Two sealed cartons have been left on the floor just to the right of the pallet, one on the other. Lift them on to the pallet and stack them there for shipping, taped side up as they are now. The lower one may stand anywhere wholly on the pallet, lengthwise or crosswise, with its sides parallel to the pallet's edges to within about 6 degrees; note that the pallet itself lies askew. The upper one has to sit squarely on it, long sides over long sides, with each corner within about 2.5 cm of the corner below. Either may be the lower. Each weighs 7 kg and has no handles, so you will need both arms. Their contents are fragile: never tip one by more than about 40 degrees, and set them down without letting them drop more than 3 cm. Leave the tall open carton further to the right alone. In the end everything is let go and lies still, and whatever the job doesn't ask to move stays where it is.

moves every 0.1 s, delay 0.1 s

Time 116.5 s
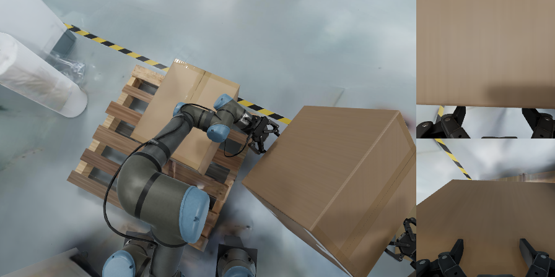C576 R644723229443548567430513430088 L563742298575542449441505419088

R492490510 L494490504
R492490510 L494491504
R492491510 L494490504
R494492509 L496492503
R494491509501499500500 L496492503
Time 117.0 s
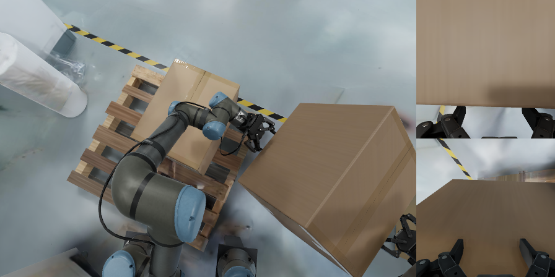C576 R641721232442547566430513430088 L559741300575542449442505418088

R494491509 L496492503501499500500
R492490510 L494491503
R492490510 L494490503
R492490510 L494491504
R492490511501499500500 L493491503500499499500
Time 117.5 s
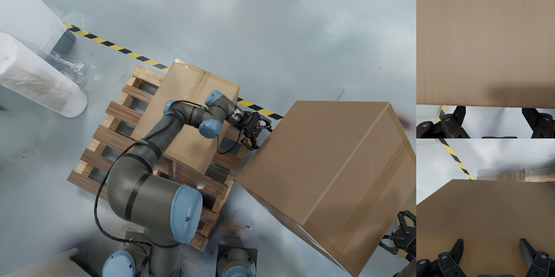C576 R638719235441547566431513429088 L555739302576542450443505418088

R492490511 L494491504
R492490511 L493491503
R492490510 L494491504
R492490510 L493491504500499499500
R492490510501499500500 L494491504
